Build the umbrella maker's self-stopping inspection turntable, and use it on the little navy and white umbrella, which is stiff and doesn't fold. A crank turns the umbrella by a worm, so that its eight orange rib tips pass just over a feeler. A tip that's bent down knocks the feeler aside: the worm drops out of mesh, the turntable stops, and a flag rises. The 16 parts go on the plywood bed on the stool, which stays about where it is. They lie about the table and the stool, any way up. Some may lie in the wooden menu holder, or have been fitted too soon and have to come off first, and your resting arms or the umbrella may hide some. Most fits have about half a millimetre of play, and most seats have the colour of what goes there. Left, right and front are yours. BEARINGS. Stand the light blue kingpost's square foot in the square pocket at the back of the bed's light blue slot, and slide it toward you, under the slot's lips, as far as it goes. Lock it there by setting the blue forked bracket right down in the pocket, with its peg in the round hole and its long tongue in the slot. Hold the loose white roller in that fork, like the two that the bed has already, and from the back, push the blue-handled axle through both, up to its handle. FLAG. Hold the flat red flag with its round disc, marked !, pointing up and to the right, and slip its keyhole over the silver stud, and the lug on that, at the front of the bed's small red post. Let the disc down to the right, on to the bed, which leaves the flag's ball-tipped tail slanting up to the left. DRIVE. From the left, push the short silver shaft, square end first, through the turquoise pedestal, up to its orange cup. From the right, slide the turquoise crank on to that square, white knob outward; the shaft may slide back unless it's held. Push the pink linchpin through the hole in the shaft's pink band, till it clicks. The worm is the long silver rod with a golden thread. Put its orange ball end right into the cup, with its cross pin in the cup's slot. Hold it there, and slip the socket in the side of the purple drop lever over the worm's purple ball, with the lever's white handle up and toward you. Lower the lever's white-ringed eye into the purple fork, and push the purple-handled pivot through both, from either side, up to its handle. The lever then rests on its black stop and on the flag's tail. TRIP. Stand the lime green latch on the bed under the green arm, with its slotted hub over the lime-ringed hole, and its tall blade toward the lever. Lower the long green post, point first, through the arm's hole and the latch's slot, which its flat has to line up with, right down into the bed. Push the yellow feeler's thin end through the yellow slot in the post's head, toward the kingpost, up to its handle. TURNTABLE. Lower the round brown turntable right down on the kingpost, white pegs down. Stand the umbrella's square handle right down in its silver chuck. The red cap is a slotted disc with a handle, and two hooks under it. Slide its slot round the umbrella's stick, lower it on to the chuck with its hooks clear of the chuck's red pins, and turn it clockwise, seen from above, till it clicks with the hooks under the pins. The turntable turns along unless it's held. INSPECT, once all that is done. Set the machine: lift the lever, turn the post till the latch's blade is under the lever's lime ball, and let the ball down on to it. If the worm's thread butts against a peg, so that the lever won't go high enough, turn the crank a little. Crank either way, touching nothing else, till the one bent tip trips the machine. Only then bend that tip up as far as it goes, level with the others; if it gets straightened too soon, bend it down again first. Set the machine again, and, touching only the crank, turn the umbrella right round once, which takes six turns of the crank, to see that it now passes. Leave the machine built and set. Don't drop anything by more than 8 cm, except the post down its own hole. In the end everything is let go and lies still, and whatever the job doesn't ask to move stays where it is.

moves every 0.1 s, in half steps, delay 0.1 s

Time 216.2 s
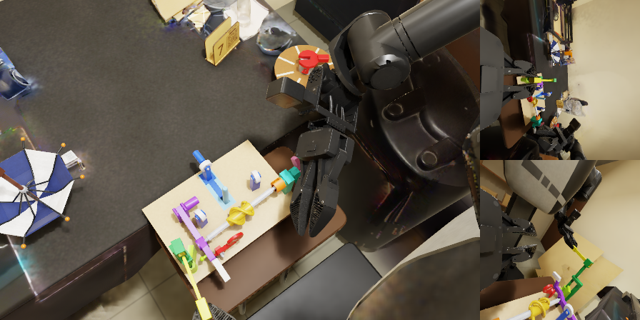C565 R523656285475517404446579528022e601586353 L483652258459528587590501543014e533579143

L501502508
L498500509
L497500507
L497500507e478506495
L499500504e478504495
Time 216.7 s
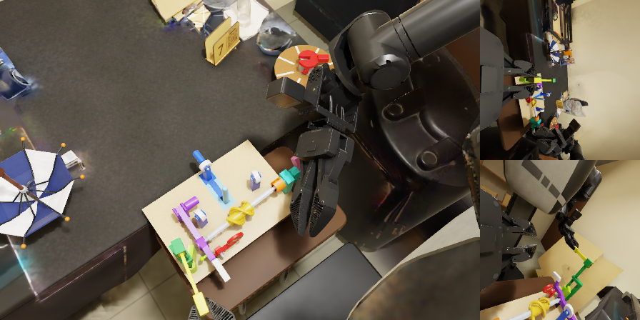C565 R523656285476517404446579528022e601586353 L482652260459528587591501542014e527580141

hold
hold
hold
hold
L496500505499500502508
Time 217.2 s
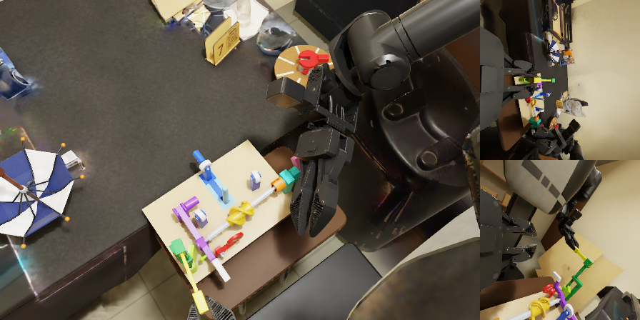C565 R523656285476517404446579528022e601586353 L482652261459528587591501542014e525581141

L494500511
L493500515
L492500517
L492500517
L492500517
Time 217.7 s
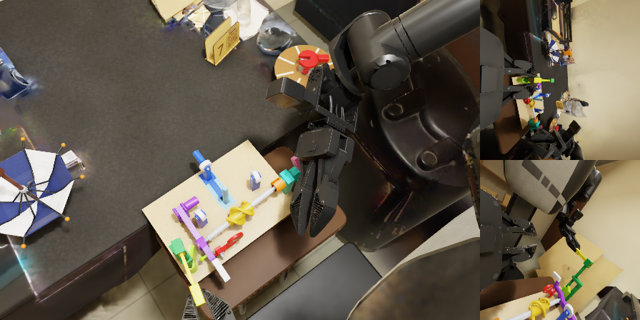C565 R523656285476517404446579528022e601586353 L481652264459528587591502542014e525583141

L494498511
L499498504
hold
hold
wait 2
L500500500500500500514
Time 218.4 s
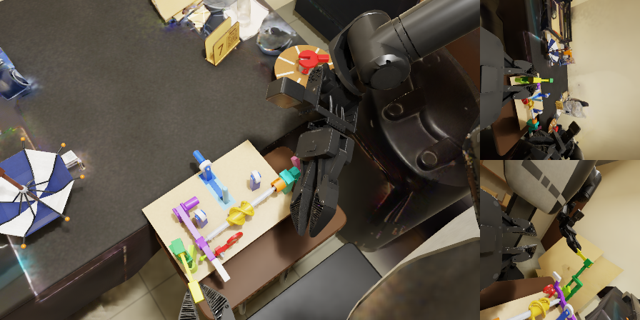C565 R523656285476517404446579528022e601586353 L480652265459528587591502542014e524584141

L500500500500500500512
L500500500500500500509
hold
hold
hold
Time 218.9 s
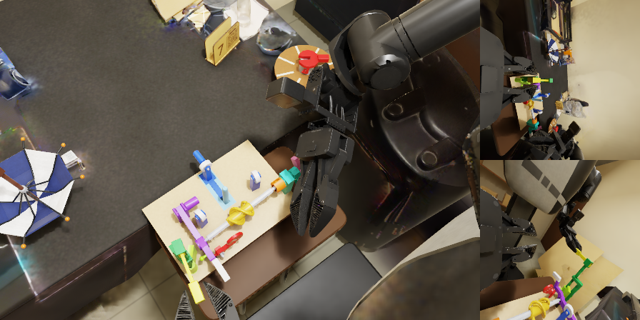C565 R523656285476517404446579528022e601586353 L480652265459528587591502542025e525584141

hold
L507504485
L514508470
L516516464
L515514466
L508508481498500499482
L503506490498498499482
